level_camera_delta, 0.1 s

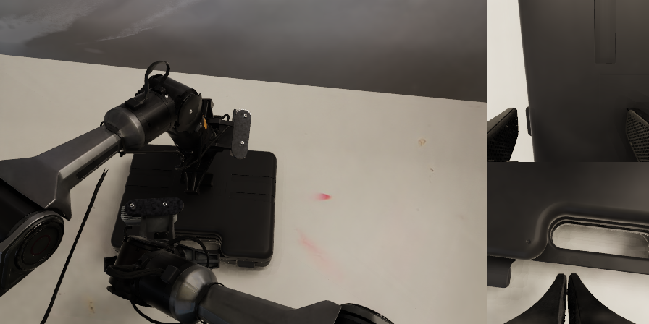R -117 676 274, -1 91 41, 100 0 4, 0. L -59 656 453, 16 96 24, -12 26 -96, 77. Camera 736, 0 82 57, 100 0 0

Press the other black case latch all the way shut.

R459505488498495498500 L497527488493501504499
